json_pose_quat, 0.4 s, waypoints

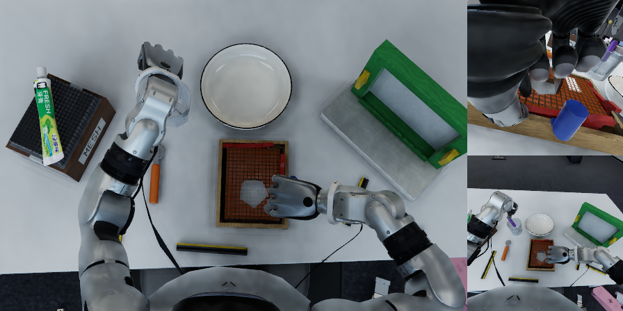R 212 -90 32, 9 10 -99, -1 -99 -10, 16, tips 7 -77 135, 6 -107 134, 13 -74 87, 27 -78 83, 40 -81 75. L 402 135 123, -8 27 -96, 99 -13 -12, 31, tips -5 74 134, -6 118 133, 5 79 82, 19 82 79, 34 82 75. Camera 61 -6 947, 25 1 -97, 4 -100 0
{"right": {"position": [0.212, -0.090, 0.032], "rotation": [0.050, -0.998, 0.007, -0.044], "gripper": 0.016, "thumb": [0.007, -0.077, 0.135], "index": [0.006, -0.107, 0.134], "middle": [0.013, -0.074, 0.087], "ring": [0.027, -0.078, 0.083], "little": [0.040, -0.081, 0.075]}, "left": {"position": [0.402, 0.135, 0.123], "rotation": [0.129, -0.749, -0.648, -0.059], "gripper": 0.031, "thumb": [-0.005, 0.074, 0.134], "index": [-0.006, 0.118, 0.133], "middle": [0.005, 0.079, 0.082], "ring": [0.019, 0.082, 0.079], "little": [0.034, 0.082, 0.075]}}

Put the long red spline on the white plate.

{"right": {"position": [0.211, -0.090, 0.028], "rotation": [0.050, -0.998, 0.005, -0.045], "gripper": 0.008, "thumb": [0.008, -0.080, 0.133], "index": [0.006, -0.103, 0.133]}, "left": {"position": [0.403, 0.131, 0.157], "rotation": [0.127, -0.750, -0.647, -0.055], "gripper": 0.036, "index": [-0.006, 0.117, 0.133]}}
